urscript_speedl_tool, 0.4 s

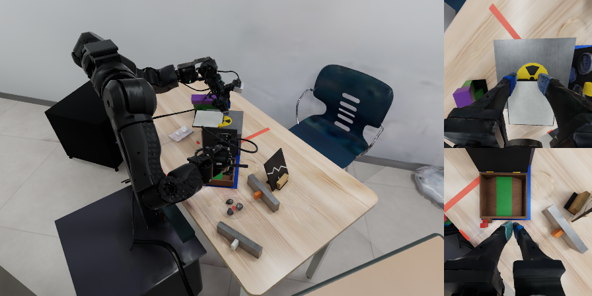R 2 703 657, 6 81 58, 99 0 -10, 0. L 19 662 937, 36 93 -3, -14 3 -99, 34. Camera 825, 0 68 73, 100 0 0

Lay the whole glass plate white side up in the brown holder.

speedl(in_tool([0.000, 0.000, 0.000, 0.00, 0.00, 0.00]), a=5) # right
rq_move(255) # right
speedl(in_tool([-0.092, 0.019, -0.092, 0.44, 0.52, 0.67]), a=5) # left
rq_move(172) # left
